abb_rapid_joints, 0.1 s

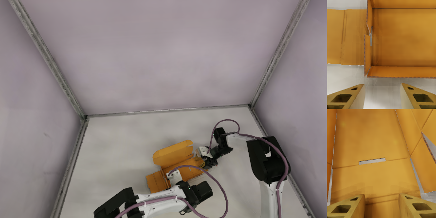R joints 8 126 77 -42 -50 -93, 355 -124 14, -13 76 -64, 99 16 0, 32. L joints -67 110 70 -48 -35 -85, 221 19 57, 55 17 -82, 31 -95 1, 33. Camera -41 63 884, 68 -2 -73, -7 -100 -3
T_ROB_R: MoveAbsJ [8.4,126.0,77.5,-42.4,-50.3,-92.6], vmax, fine, tool0;
T_ROB_R: g_MoveTo 32.4;
T_ROB_L: MoveAbsJ [-67.4,109.6,70.5,-47.5,-35.2,-84.7], vmax, fine, tool0;
T_ROB_L: g_MoveTo 32.8;

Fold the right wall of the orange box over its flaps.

T_ROB_R: MoveAbsJ [8.7,127.1,77.4,-42.9,-47.9,-93.6], vmax, fine, tool0;
T_ROB_R: g_MoveTo 31.8;
T_ROB_L: MoveAbsJ [-68.1,112.7,71.8,-47.1,-35.1,-85.8], vmax, fine, tool0;
T_ROB_L: g_MoveTo 32.0;
